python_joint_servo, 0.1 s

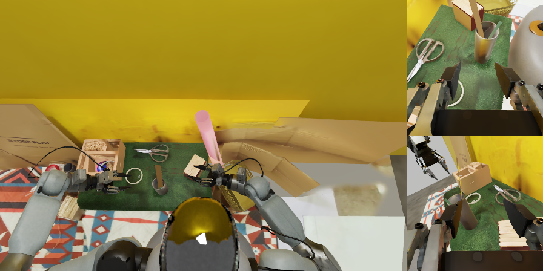R joints -55 50 -3 112 43 -21 -34, 360 67 193, 23 95 -21, 90 -29 -32, 58. L joints 123 -23 -80 -104 -38 -1 70, 292 344 182, 24 -71 -66, -95 -32 0, 50. Camera 53 3 1261, 42 2 -91, 8 -100 1
right.servo_j([-0.955, 0.864, -0.048, 1.959, 0.749, -0.366, -0.599])
right.gripper.move(0.058)
left.servo_j([2.153, -0.403, -1.398, -1.820, -0.658, -0.015, 1.213])
left.gripper.move(0.050)

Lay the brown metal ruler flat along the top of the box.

right.servo_j([-0.908, 0.918, -0.095, 1.907, 0.726, -0.348, -0.642])
right.gripper.move(0.057)
left.servo_j([2.146, -0.363, -1.390, -1.789, -0.661, -0.046, 1.243])
left.gripper.move(0.045)
